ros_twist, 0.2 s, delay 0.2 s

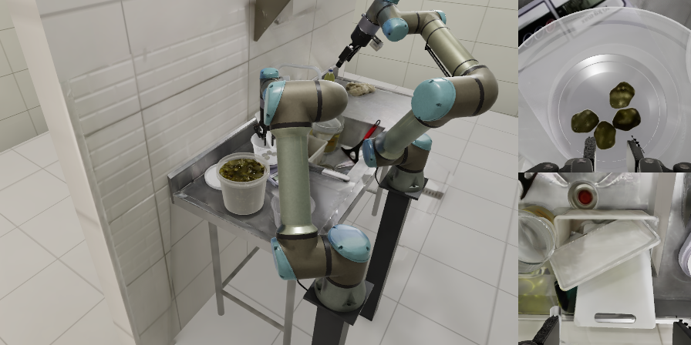R 371 -396 418, 47 -2 -88, 1 100 -2, 88. L 557 -131 107, -1 1 -100, 75 66 0, 27. Camera -193 1052 951, 45 -67 -58, -83 -56 0

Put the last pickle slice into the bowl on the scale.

right_twist: {linear: {x: 0.000, y: 0.000, z: 0.000}, angular: {x: 0.00, y: 0.00, z: 0.00}}
right_gripper: {position: 0.088}
left_twist: {linear: {x: -0.081, y: 0.241, z: 0.101}, angular: {x: -0.01, y: -0.01, z: 0.41}}
left_gripper: {position: 0.026}
